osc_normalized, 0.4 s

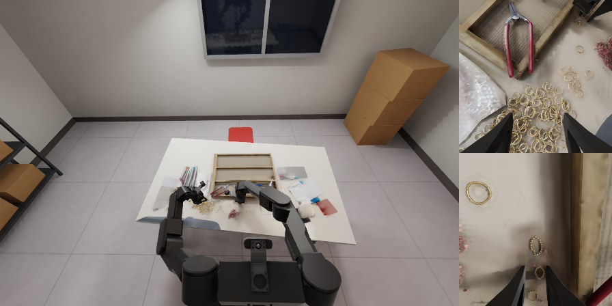R 531 43 12, 0 2 -100, 99 -16 0, 20. L 516 282 97, 26 -55 -79, -83 -55 11, 49. Camera -122 73 1216, 68 3 -74, 1 -100 -3

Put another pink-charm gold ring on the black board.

[0.005, 0.009, 0.040, 0.000, 0.000, 0.000, 0.59, 0.000, 0.000, 0.000, 0.000, 0.000, 0.000, 0.00]
